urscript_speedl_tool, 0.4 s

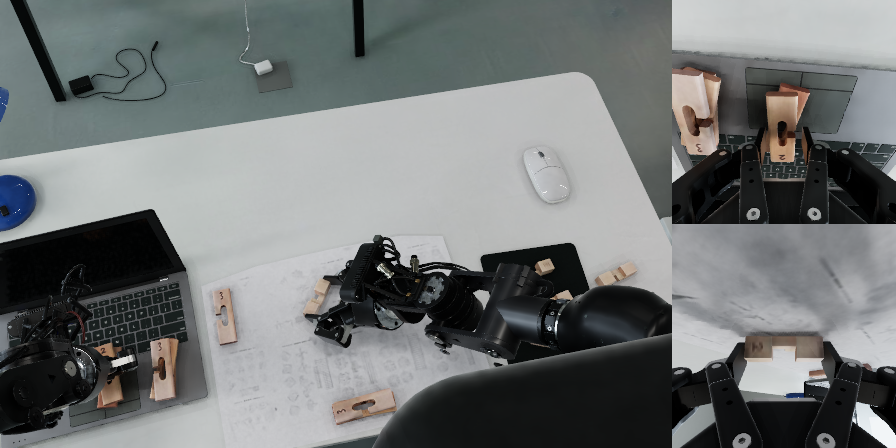R -26 943 334, -65 70 29, -41 0 -91, 67. L -347 926 212, -8 97 24, -94 0 -33, 41. Camera 964, 0 90 44, 100 0 0

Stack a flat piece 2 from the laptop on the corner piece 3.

speedl(in_tool([-0.016, 0.001, -0.016, 0.01, 0.00, -0.01]), a=5) # right
rq_move(21) # right
speedl(in_tool([-0.001, 0.006, -0.001, -0.01, 0.00, 0.00]), a=5) # left
rq_move(212) # left
